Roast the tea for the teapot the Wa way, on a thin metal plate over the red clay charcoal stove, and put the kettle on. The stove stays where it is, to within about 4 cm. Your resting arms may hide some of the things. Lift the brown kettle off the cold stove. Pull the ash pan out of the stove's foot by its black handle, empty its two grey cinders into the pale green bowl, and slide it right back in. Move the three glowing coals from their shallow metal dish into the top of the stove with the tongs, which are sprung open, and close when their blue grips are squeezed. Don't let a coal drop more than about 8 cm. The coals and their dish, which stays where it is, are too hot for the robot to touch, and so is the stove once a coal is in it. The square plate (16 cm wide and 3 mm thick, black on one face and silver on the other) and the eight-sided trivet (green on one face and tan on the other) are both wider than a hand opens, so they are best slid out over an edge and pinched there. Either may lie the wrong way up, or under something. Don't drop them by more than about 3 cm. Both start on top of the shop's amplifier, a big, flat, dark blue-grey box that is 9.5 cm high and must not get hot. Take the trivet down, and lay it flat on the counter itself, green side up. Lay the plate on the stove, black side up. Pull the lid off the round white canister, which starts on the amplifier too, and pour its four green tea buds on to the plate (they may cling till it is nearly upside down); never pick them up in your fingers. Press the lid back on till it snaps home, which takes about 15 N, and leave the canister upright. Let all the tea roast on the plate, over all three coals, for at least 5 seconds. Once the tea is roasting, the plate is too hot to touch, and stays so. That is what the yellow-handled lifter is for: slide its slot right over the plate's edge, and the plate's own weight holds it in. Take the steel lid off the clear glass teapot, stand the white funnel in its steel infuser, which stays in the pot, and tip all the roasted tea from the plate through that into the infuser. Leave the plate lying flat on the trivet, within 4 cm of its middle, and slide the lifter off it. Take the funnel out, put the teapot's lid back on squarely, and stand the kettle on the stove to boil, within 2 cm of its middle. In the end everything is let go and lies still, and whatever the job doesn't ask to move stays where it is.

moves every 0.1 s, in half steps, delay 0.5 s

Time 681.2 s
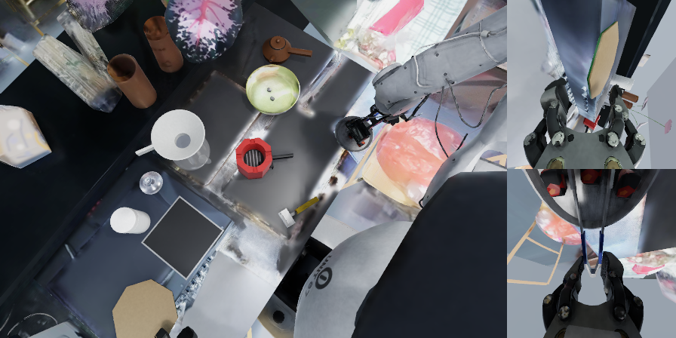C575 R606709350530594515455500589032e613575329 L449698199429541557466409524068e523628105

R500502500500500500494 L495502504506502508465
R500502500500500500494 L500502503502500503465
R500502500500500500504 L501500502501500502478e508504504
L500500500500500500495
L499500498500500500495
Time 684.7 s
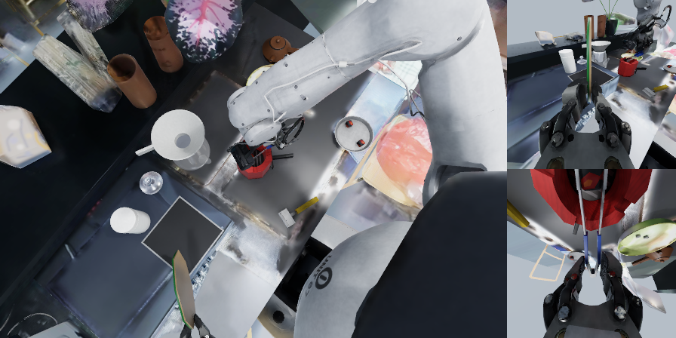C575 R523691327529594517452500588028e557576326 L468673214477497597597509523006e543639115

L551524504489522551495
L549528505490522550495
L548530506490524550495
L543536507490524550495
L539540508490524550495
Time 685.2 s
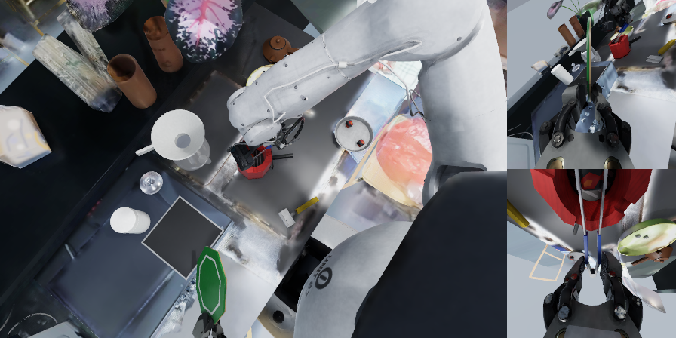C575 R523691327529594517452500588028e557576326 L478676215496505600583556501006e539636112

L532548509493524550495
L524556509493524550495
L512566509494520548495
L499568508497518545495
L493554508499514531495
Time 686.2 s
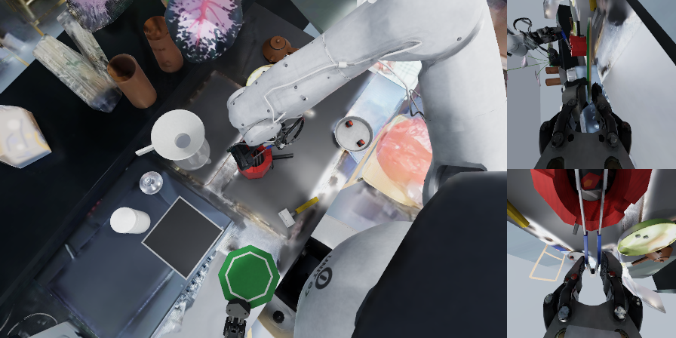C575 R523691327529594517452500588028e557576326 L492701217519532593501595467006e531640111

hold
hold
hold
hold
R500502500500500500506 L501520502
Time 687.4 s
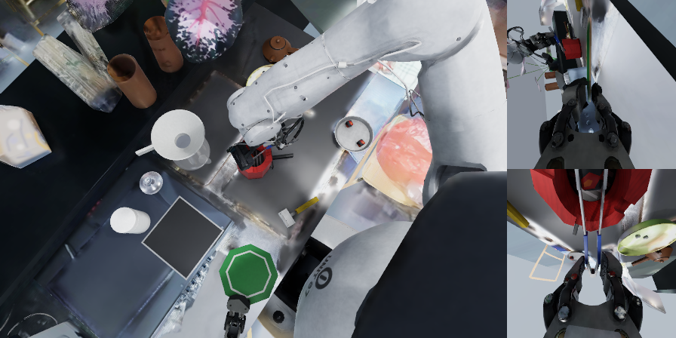C575 R523691327529594517452499588028e557576326 L492709218520533592494594468006e525643112

R503486500499500498506 L502500506472500506528e463462478
R504470499 L500502507460500510515e441450475
R538454507496496511509 L510500507453504511500
R572446513493492520500 L511504504447504510500
R616470520492494519506 L503500490459502509500e431466495
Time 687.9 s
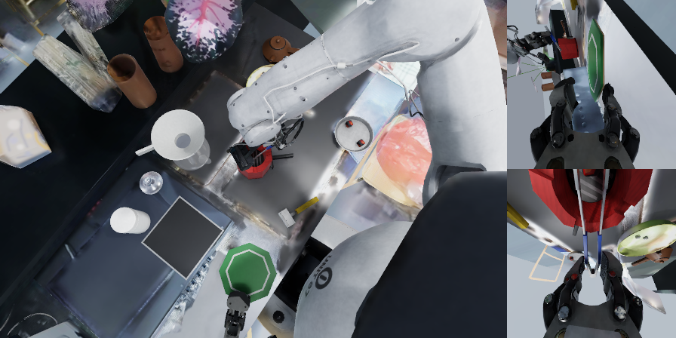C575 R523692327529594517452499588029e558575326 L492712218519536591495593465054e521643112

R633498519491494517500 L496496478472502509500e425454494
R641530513490498507509 L489466468482502503529
R633546509492500503500 L481426475496498498529
R631558511493500500506e627548499 L443426508505478494519e494460489
R630564509493502498500e607538489 L419442539510460487500e500512503
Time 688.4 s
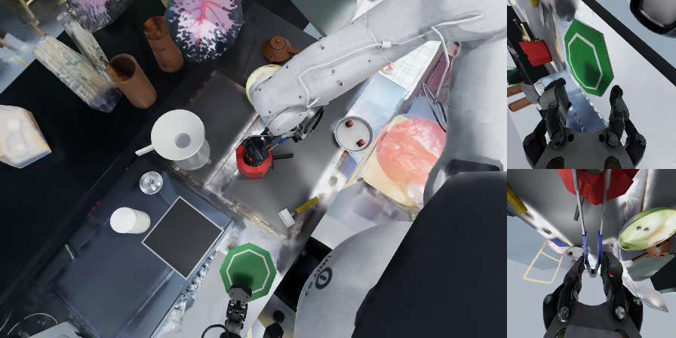C575 R532684330521597516448497586030e574570328 L492714218514570570489572431075e511634108

R628562506494504499508 L414462563505450494500
R632558508 L421474575499446496500
R633540509497502500506 L458480570499460496500
R628528510 L472484559497470500500
R594512509498500501509 L479492549494474499500e499578551
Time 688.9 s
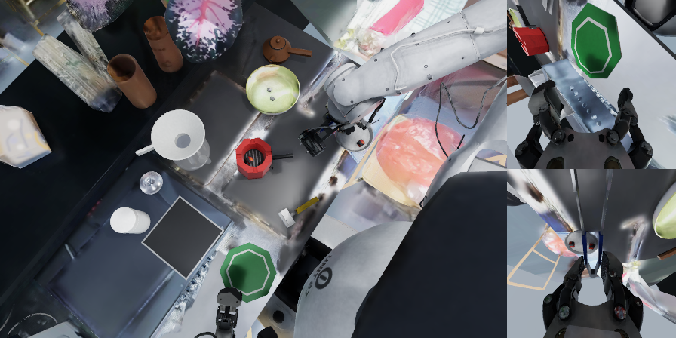C575 R566694336516598512445499584030e609574331 L484701217510574567499567426104e502625106

R562504506 L480490550497474500500e496574558
R529500505 L481494545494476502500
R510500503 L488498544491478502500
L487502542490480503500e435532560
L486502541488480504500
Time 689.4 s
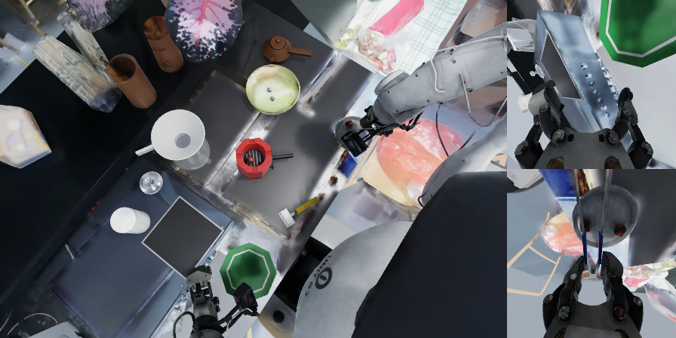C575 R596705339515599509445500584030e618571324 L470698230486577563530564429104e504645115

L488514537490482503500
L495526536494486502500e486534558
L497530520496492501500e477506525
L500522507
L497512500
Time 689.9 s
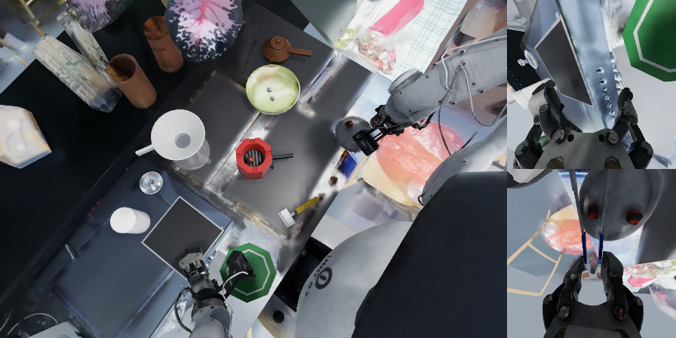C575 R602706339514599509445500584031e618568322 L465698239472581551545558432104e497658129

L500504500e489494498
Le489494498
hold
hold
hold
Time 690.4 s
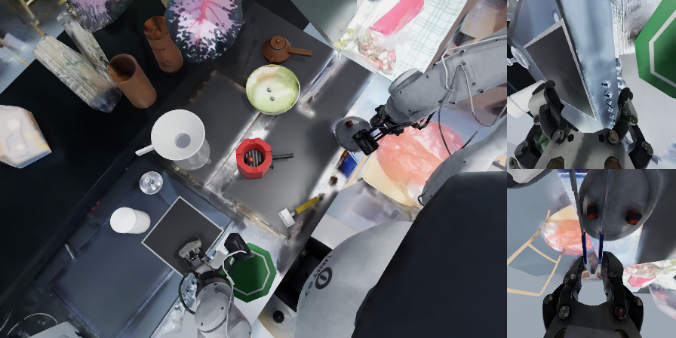C575 R602706339514599509445500584031e618568322 L464703244467583545550556434104e493663139

R511500504504502495500 L500512500
R520500510506504491500 L500522500
R539504518509506483500 L502526499e468480494
R553506527515508476500 L502522499e459476496
R537520515509506483500 L496514498
R511532502502502493500 L499514498
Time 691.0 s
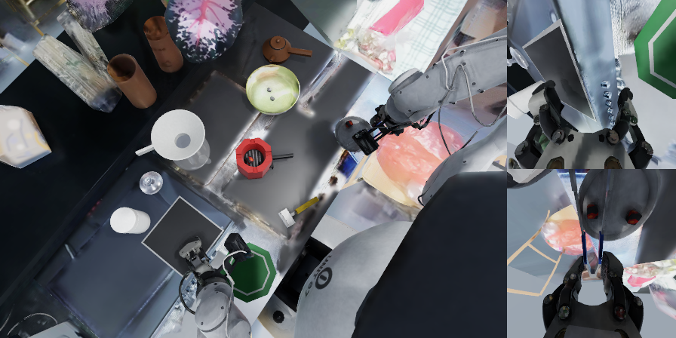C575 R602706340515598510446500584031e618569322 L464703245467583545550556434104e491662138

R502530496 L504512495
R502520499 L508510491e476482495
R502508499500500500490 L524510479e478474484
L539510468
R500502497500500500492 L547510466
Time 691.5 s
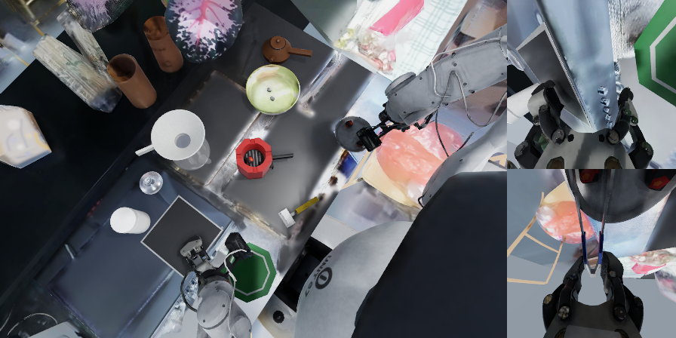C575 R611707345529594517450500587031e617572326 L464707245466582546550557435105e486659138

R500502497500500500494 L547510469
R500502497500498500494 L537510477
R500502497500498500494 L527510482
R500486497499500498504 L520502487
R500470497 L517496489
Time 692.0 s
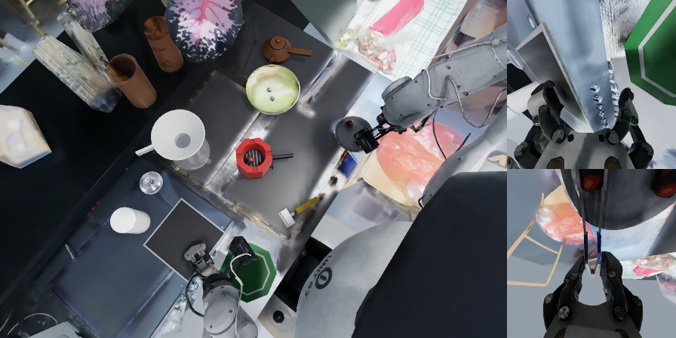C575 R611711345529594517450499587028e618576328 L468707242465582546550558435106e484656135

R476442501 L512486493e488488497
R452424499500500503500 L506478495e486488498
R410418498 L500478500
R386420496 L502486499
R372426490501494504500 L499492498
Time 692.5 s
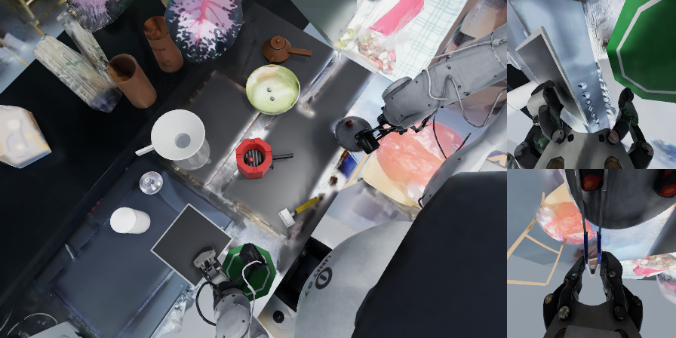C575 R611709344530594517450500587028e618574327 L473707238466582545550557435106e485654132

R372428490500494503500e486502508 L497496500
R372436484e470510523
R365444482
R363462476
R361476475
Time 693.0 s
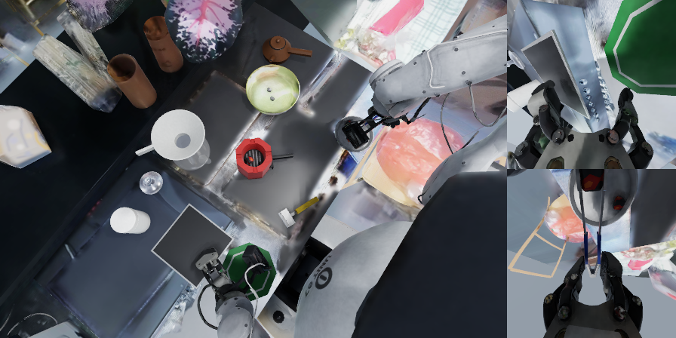C575 R594691341530594515452502588028e614565321 L475703237467583545550556434105e484653131

R363500471503498500500 Le490492500
R364518470 Le488492501
R377538468502500499500
R385550472
R421554479500500497500
